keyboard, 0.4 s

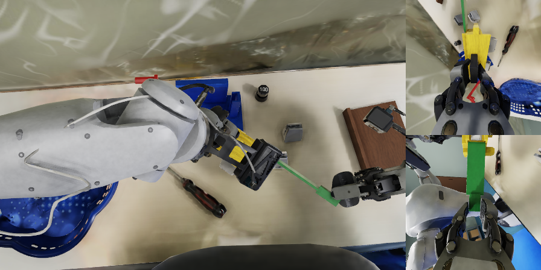R 226 684 98, -92 36 -16, 31 91 26, 26. L 26 669 190, 35 91 23, -52 39 -76, 15. Camera 908, 0 96 28, 100 0 0

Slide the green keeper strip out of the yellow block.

R> d9 f63 s41 i10 q19 l10 x26 L> a57 r49 s28 i8 e12 l4 x15
